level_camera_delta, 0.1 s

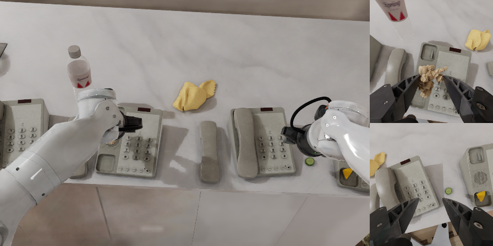R 340 748 551, 4 87 48, 95 12 -28, 50. L -148 761 592, -1 84 54, 99 -5 9, 46. Camera 862, 4 77 63, 100 -5 0

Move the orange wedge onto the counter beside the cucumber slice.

R524507492496506502494 L501501499500500500455
